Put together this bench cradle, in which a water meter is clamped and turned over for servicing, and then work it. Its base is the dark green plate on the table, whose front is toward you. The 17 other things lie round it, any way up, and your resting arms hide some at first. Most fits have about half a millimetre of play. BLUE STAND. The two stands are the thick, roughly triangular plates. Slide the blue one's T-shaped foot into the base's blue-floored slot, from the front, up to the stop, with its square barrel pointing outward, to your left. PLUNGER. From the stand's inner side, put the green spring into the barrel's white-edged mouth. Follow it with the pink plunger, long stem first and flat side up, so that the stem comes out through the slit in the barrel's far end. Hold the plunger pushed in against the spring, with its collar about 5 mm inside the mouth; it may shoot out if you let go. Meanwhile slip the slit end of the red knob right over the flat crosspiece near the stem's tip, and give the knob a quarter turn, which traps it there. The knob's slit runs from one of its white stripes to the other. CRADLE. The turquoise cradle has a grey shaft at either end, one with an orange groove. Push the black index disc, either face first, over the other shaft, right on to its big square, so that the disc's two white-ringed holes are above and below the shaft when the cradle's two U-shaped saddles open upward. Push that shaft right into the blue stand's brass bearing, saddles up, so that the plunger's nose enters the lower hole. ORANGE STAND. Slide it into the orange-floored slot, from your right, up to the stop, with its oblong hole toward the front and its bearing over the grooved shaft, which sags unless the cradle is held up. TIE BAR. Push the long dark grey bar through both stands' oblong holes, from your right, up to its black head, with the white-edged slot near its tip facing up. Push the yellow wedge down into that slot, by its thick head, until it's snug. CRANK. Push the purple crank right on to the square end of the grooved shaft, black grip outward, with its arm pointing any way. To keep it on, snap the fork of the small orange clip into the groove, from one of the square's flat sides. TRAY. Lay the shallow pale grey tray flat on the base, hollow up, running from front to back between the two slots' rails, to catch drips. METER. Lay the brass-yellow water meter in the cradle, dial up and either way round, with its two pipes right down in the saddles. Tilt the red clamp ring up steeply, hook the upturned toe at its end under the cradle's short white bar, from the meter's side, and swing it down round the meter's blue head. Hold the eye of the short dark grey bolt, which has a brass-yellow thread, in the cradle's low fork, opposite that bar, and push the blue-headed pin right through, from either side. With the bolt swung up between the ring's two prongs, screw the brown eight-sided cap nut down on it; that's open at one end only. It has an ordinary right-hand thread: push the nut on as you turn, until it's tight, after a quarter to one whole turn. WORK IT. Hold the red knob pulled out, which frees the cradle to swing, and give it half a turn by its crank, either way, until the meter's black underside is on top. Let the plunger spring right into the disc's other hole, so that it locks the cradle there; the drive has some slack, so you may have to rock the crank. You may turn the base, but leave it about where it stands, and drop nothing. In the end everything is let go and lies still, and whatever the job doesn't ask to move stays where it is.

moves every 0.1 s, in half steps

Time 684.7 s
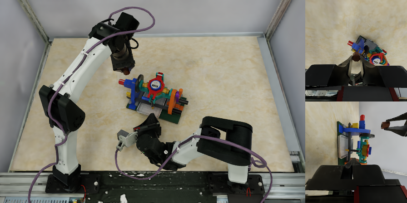C561 R489714354470527591508405531006 L464688394495591541598497519026

R523566487445582586509 L413444540512506493490
R525560488452588587500 L432448530514502492490
R528554494464594589508 L465450520516504492490
R531552497471600591506 L489456511515506494490
